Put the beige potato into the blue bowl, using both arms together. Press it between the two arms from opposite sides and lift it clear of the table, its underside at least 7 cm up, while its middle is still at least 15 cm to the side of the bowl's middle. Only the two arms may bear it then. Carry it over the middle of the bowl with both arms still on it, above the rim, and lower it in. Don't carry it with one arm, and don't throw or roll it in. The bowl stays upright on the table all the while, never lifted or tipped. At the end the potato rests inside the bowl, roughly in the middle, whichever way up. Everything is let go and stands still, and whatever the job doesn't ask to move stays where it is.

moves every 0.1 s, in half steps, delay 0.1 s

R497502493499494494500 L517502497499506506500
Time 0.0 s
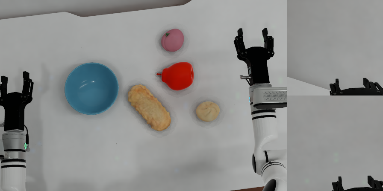C576 R572762359493500600599515507062e572715252 L421768331494505600593463507062e432719221

R497506485496486487500 L536504492496512511500
R498510477493480481494 L555506488493518515494
R498506475492478478494e558450551 L564506483493522517494
R500496488496486487500 L541504487496514511500
R501500486497486485500 L539504489496512513500
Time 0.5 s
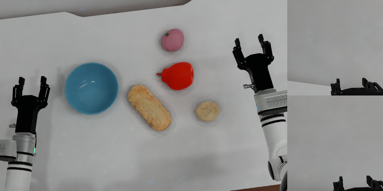C576 R570764354480506598598503520058e581709258 L433769328506508599596474496057e429719215

R492508476494478479500 L557506486493518517500
R499504482495482483500 L553504487494518513500
R499502482495484483494 L549504487494516513494
R492508474493478481494 L560506484493518517494
R495504481495482485500 L555504488495516515500
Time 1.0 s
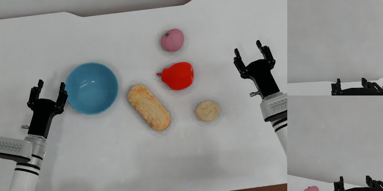C576 R569766349465515593593490536054e586703263 L447770325519515597598486483053e425717210

R497504481497484483500 L551504487495516515500
R492508474495478481500 L564506485493520517500e481492493
R496506479495482483500 L555504486494516513500
R495504481495482483493 L553504487494516513494
R492506476493478481493 L564506485493518517494
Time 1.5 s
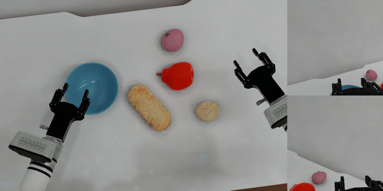C576 R567768342453526585582478552051e590697266 L462772322531524592595498468051e423716207

R496506479495482483500 L557504488496516513500
R496506479495482483500 L555506488496518513500
R492510474495480481500 L564510485493520517500
R495506481497484485500 L557504490495518515500
R494510479495482485494 L559504488495518515494
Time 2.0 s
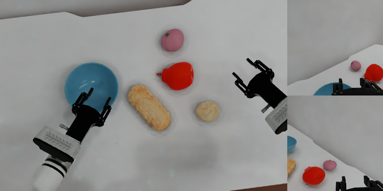C576 R566771336445538574568468567046e590691270 L477774318541534584588509453046e422716208

R492512474494478479494 L568508486495520517494
R495510481495482483500 L557504488496516513500
R493510482495482483500 L557506490496518513500
R492516474494478479500 L565512487493522517500
R493510482495482485500 L554506492496516513500
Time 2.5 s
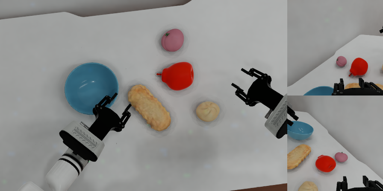C576 R564774330440551562549463579040e589686274 L492777315549545575577518439041e422716212

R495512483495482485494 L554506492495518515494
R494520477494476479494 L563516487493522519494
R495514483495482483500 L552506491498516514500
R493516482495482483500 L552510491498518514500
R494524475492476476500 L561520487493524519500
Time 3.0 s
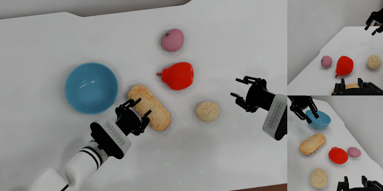C576 R563778324440564548528461587035e585681278 L505780312553555565563525427036e425716221

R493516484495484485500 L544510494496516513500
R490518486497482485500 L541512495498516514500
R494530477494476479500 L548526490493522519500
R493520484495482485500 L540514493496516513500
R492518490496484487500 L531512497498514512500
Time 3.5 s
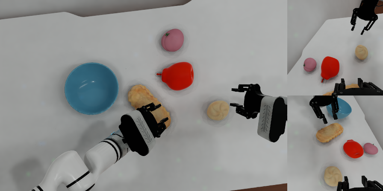C576 R562784319444576534506463593035e578679281 L517785309554566552546528416036e429714235

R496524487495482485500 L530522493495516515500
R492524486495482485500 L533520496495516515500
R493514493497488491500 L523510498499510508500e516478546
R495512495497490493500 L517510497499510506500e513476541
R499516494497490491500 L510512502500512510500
